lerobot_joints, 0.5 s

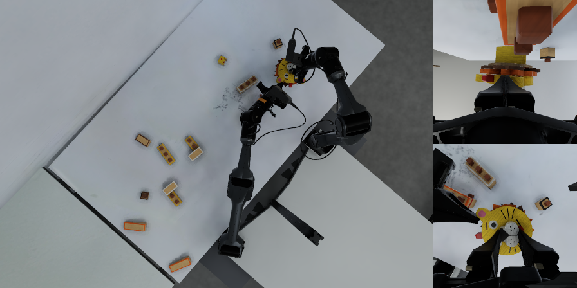R joints -36 87 -65 18 63 -72, 292 -427 113, 24 11 -96, 51 -86 3, 34. L joints -59 155 -147 -52 38 63, 283 -345 94, -1 -90 -43, 100 -1 0, 0. Camera 284 52 1340, 3 -3 -100, -75 -66 0
{"right_j1.pos": -36.2, "right_j2.pos": 86.9, "right_j3.pos": -65.5, "right_j4.pos": 18.3, "right_j5.pos": 63.4, "right_j6.pos": -71.9, "right_grip.pos": 34, "left_j1.pos": -59.0, "left_j2.pos": 155.3, "left_j3.pos": -146.9, "left_j4.pos": -51.6, "left_j5.pos": 37.7, "left_j6.pos": 62.7, "left_grip.pos": 0}

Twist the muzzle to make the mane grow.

{"right_j1.pos": -36.7, "right_j2.pos": 89.0, "right_j3.pos": -68.1, "right_j4.pos": 19.3, "right_j5.pos": 68.0, "right_j6.pos": -82.5, "right_grip.pos": 0, "left_j1.pos": -59.0, "left_j2.pos": 155.3, "left_j3.pos": -146.9, "left_j4.pos": -51.6, "left_j5.pos": 37.7, "left_j6.pos": 62.7, "left_grip.pos": 0}
